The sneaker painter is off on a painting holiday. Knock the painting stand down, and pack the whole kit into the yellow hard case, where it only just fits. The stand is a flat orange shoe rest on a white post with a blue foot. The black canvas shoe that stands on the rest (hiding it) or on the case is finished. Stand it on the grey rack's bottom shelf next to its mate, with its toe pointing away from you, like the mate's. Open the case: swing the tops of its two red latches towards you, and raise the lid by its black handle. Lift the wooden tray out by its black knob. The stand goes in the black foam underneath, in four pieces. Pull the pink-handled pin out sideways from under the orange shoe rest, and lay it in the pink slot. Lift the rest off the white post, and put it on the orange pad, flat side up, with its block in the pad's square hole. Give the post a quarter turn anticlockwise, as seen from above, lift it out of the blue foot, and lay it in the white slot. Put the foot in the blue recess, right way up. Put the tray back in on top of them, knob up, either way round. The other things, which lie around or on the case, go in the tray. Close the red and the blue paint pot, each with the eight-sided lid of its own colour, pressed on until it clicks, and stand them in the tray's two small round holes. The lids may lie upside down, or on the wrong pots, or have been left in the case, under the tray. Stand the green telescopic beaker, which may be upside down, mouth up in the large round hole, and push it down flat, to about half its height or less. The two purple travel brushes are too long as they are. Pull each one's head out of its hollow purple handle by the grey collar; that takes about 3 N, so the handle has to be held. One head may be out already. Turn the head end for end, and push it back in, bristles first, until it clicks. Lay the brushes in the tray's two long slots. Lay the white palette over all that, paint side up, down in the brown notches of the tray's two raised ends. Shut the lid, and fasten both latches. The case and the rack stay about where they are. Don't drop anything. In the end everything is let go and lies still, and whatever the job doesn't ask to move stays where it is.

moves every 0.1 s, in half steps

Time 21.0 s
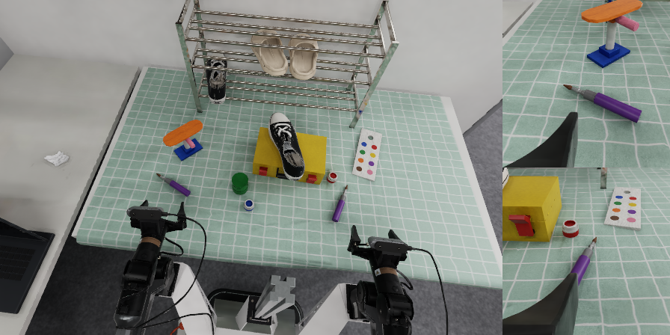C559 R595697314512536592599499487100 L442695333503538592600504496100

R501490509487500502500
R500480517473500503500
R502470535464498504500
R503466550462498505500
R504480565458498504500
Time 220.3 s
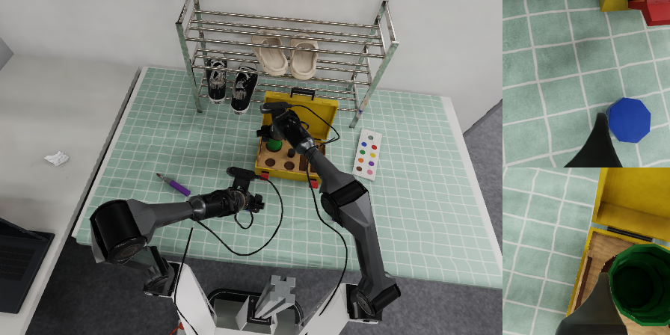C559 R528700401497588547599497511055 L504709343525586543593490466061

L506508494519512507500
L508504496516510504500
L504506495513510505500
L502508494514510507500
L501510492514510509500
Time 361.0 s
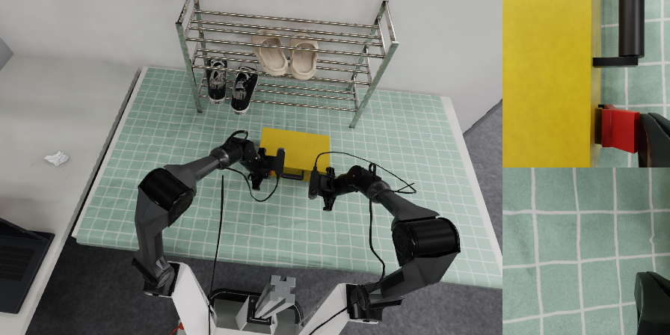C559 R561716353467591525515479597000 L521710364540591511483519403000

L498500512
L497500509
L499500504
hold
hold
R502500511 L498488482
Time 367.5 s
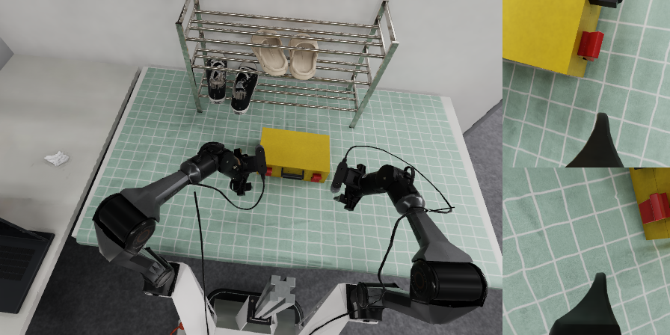C559 R576697346474591532538479590059 L505696355534591523509522403060

hold
hold
hold
hold
hold
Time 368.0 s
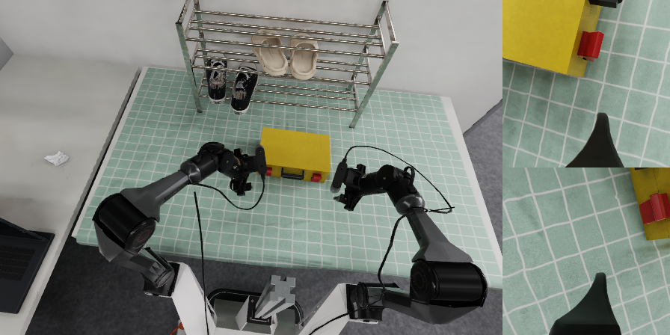C559 R576697346474591532538479590059 L505696355534591523509522403060

hold
hold
hold
hold
hold
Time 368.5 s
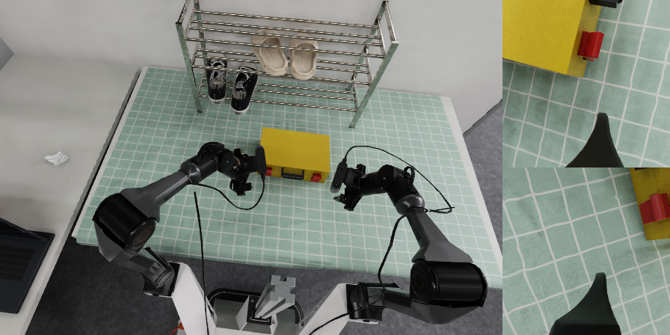C559 R576697346474591532538479590059 L505696355534591523509522403060

done
